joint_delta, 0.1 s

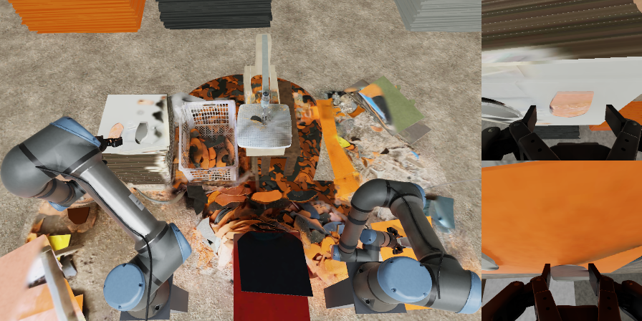R joints -101 -209 -89 44 37 -108, 258 -790 -496, 2 -82 -57, 100 -1 4, 52. L joints -45 -142 -106 12 54 220, 688 668 -49, 73 -9 -67, 13 99 0, 88. Camera -94 46 1073, 49 1 -87, -2 -100 -2

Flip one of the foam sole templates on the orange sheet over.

R493497510485524499468 L500492503506499500496
